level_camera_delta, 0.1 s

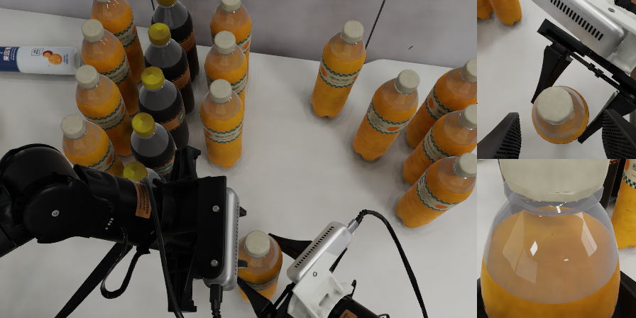R 28 686 118, -69 43 58, 65 1 76, 65. L -5 559 123, 66 75 0, 0 -1 -100, 50. Camera 865, 0 93 36, 100 0 0

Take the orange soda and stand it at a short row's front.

R495484503505499505486 L501500500499500500502
